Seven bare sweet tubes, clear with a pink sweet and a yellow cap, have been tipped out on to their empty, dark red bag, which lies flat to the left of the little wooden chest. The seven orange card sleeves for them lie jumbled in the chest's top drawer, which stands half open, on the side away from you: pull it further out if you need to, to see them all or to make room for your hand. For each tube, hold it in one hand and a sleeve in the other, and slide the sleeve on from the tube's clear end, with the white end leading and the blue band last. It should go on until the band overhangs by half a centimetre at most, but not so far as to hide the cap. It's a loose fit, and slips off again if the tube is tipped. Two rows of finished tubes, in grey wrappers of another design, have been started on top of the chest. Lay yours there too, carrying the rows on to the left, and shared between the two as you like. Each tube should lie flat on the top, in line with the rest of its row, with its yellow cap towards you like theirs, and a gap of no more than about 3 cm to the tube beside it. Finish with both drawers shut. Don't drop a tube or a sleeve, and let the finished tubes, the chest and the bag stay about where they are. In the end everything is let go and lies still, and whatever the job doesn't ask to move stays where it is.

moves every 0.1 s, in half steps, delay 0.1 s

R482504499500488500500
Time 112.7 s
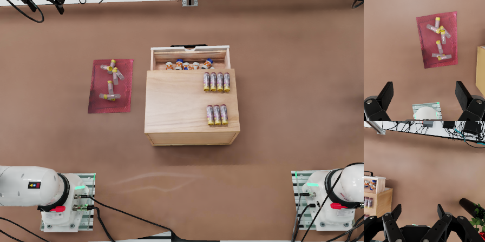C571 R626642400497600502599503513088e637593284 L390655394498600493599501487089e378594281

R466510498502476500500
R420522495504446501500
R379534494506422501500
R345542492506400499500
R331546489508390499500
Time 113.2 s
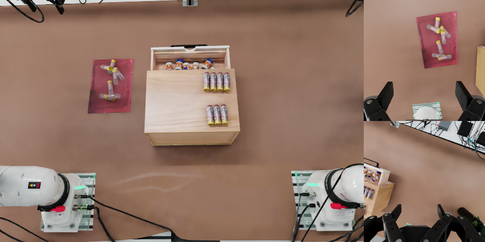C571 R611646399496600502589503546088e635593284 L390655394498600493599501487089e378594281

R329548491509384498460
R335550492511384498460
R338550495511384498460
R342552497511384496460
R343552500513384494460
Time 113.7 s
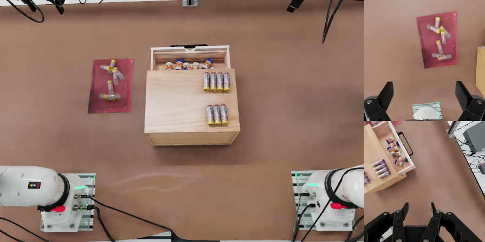C571 R577656396493600503534500594047e629594286 L390655394498600493599501487089e378594281

R343554504513384494460
R342554506514384492461
R340554507514384492476
R337552511516384493490
R335552514515384495500
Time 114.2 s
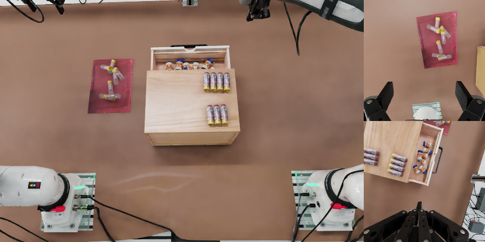C571 R546668393493600505460493591000e621598293 L390655394498600493599501487089e378594281

R333554514515386495500
R332554516513388494500
R334554516513392494500
R338554519513394494500
R356546520513408496500
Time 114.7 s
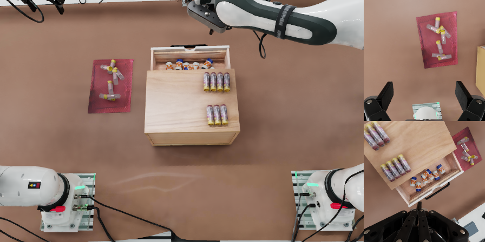C571 R516680391492599507409490541000e611606303 L390655394498600493599501487089e378594281

R374540522511422496500
R404526523509442498500
R427514521508454499500
R452502520506470499500
R470494517504480499500
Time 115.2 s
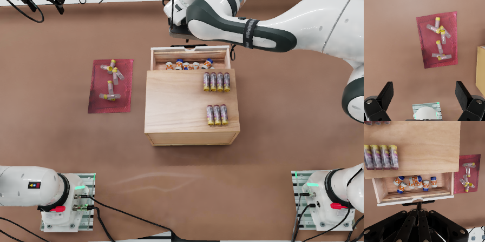C571 R499688392491599508401491504000e601616310 L390655394498600493599501487089e378594281

R483488513504488499500
R490488510502492498500
R495488507502494498500
R495490507
R495490507
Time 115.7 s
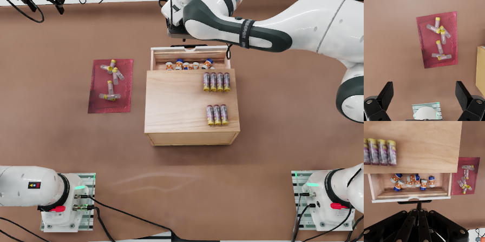C571 R497688393490599508400490500000e600618312 L390655394498600493599501487089e378594281

R495492505
R495496505
R497500504
hold
hold
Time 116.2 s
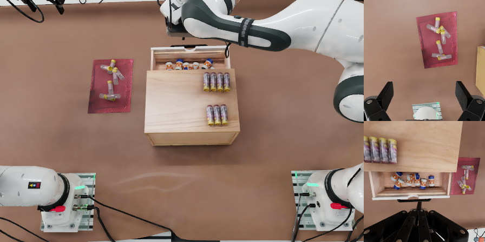C571 R496687394491599509400491498000e599619312 L390655394498600493599501487089e378594281

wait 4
R511510498
R517520497
R540550493498500498500
R559578490499500496500
R577600488497500495500
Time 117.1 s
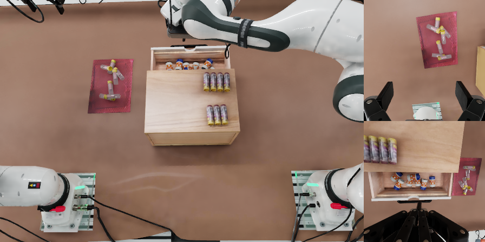C571 R498692394492599508400492498000e600619313 L390655394498600493599501487089e378594281

R591608482
R589604478
R582600474498502498500
R565588477
R548578484
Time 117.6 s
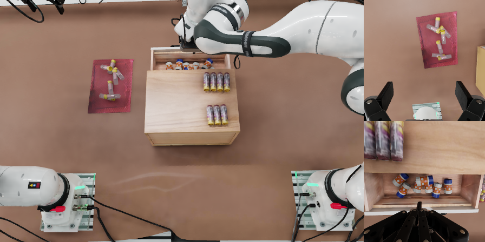C571 R508713393494600505400494498000e604618315 L390655394498600493599501487089e378594281

R533548506
R526526525
R519512550
R514508568
R507506583
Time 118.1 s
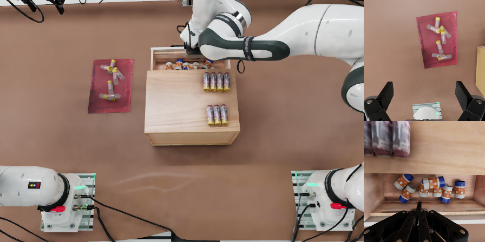C571 R512719396495600505400495498000e605620316 L390655394498600493599501487089e378594281

R505508594
R506508601
R506508603
R506508591
R504506578
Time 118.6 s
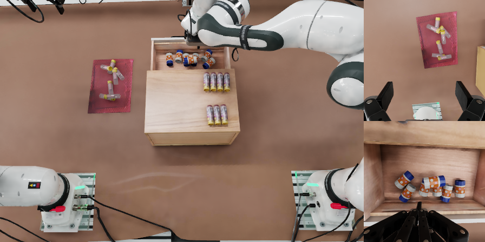C571 R512719409494600504400494498000e602627322 L390655394498600493599501487089e378594281

R502506557
R501504541
R501504529
R500502520
R501496508
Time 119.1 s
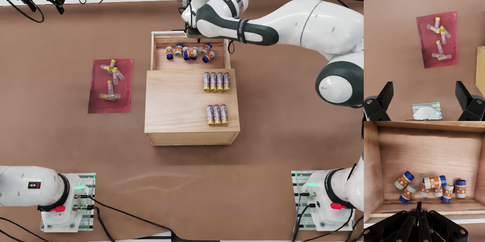C571 R512720415494600504400494499000e601633325 L390655394498600493599501487089e378594281

R502490498
R502462488504506499500
R502432478502512500500
R504402478502530500500
R508382479500546502500
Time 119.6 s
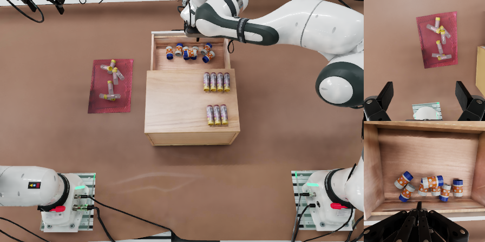C571 R511714414494600506400494502000e600631324 L390655394498600493599501487089e378594281

R504398478495576503500
R500424478493600507500
R494458477490622512500
R490480476489634514500
R490490476489640516500 L502518502498492498500
